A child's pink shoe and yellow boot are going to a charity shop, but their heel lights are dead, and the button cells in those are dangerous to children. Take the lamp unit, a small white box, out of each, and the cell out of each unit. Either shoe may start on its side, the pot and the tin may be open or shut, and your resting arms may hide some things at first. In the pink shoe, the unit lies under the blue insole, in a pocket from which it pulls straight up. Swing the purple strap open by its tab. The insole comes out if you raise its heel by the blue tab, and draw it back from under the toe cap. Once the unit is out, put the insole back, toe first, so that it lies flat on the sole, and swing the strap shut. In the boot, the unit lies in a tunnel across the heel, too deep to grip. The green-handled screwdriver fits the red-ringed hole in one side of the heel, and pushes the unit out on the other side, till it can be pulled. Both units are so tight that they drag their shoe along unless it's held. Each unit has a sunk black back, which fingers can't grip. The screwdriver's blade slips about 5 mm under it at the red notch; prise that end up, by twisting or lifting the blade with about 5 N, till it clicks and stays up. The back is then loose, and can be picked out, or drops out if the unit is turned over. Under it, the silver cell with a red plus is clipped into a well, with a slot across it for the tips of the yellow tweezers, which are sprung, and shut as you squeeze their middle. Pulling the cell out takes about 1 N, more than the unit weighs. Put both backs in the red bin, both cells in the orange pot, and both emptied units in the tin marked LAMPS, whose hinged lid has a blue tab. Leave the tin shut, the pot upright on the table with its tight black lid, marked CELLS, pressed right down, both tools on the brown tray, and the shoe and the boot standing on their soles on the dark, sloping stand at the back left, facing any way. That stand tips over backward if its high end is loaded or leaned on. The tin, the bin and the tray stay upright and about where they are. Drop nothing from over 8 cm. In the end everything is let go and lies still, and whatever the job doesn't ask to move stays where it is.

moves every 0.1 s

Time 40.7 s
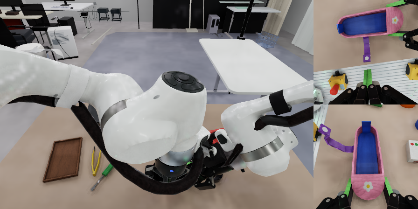C538 R526648332428570503504499600059e624520276 L510626309499600502600501494000e408517262

L501515511
L501498518
L502487527
L501490531
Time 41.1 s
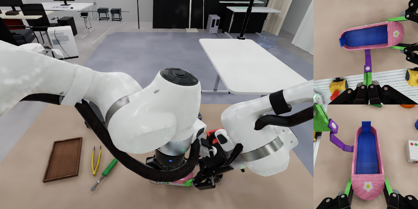C538 R526648332428570504504499600059e624520276 L510628319499600502600501495000e413518263

L503500533
L502505532
L502516528
L502524525
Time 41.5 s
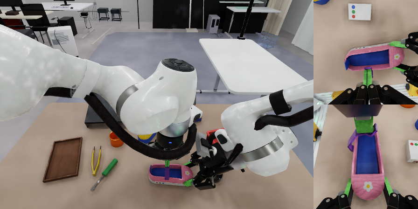C538 R526648332428570504504499600059e624520276 L510631333499600502600501495000e420520266

L502524514
L502517507
L502509501
L500509501
